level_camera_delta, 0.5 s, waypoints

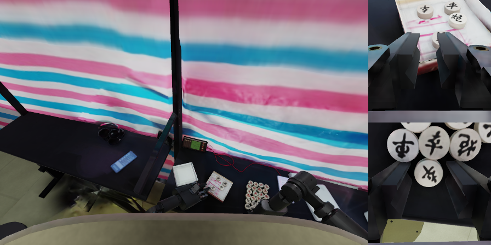R 350 867 213, 0 100 1, 99 0 -13, 33. L 115 838 355, 69 53 49, 58 0 -81, 16. Base. Camera 883, 0 70 71, 100 0 0

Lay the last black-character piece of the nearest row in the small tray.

R500499502499501500479 L498503499500501501501 B500500500
